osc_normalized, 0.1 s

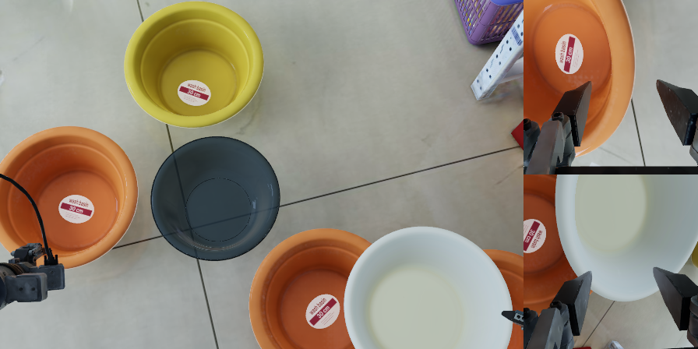R 191 -411 303, 37 45 -81, 39 72 57, 54. L 346 400 158, 33 -13 -94, -94 0 -33, 55. Camera 92 10 1440, 31 -1 -95, -4 -100 0

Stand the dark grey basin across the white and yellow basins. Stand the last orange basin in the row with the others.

[0.089, 0.035, 0.062, 0.000, -0.002, 0.018, -0.08, 0.000, 0.000, 0.000, 0.000, 0.000, 0.000, -0.08]
